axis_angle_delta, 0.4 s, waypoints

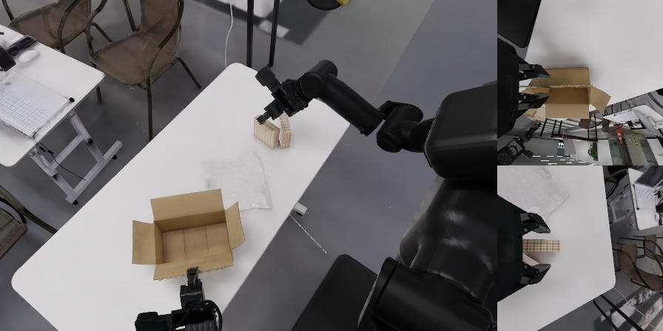R 601 -234 132, 50 -4 -87, -8 -100 0, 67. L 406 346 155, 57 -51 -64, 48 -43 77, 32. Camera 146 447 1088, 33 -42 -85, -79 -62 0

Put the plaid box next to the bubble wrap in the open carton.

right position: 1.4 0.4 -4.3; rotation: 0.98 -0.18 -0.09 0.4; gripper: 4.7
left position: 1.6 -1.3 -1.6; rotation: -0.43 0.72 0.55 0.4; gripper: 0.0
